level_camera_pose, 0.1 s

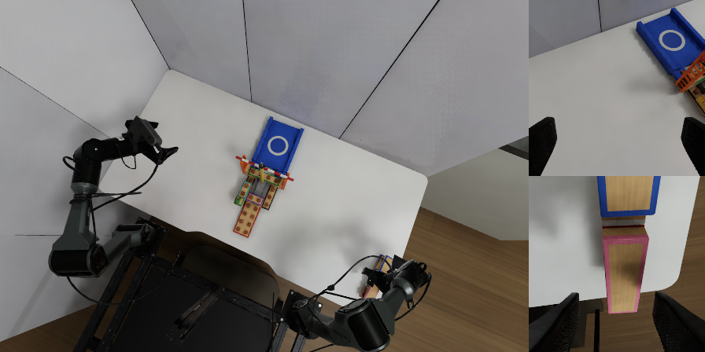R 380 1059 -152, -14 94 -31, 84 -5 -55, 57. L -312 854 318, 54 71 45, 65 -1 -76, 98. Camera 1151, 0 97 22, 100 0 0
R595765212486594469584495445057 L422713329554571545565499424098

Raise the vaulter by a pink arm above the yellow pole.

R597764211489595469586494450057 L421713330553571547566500425099
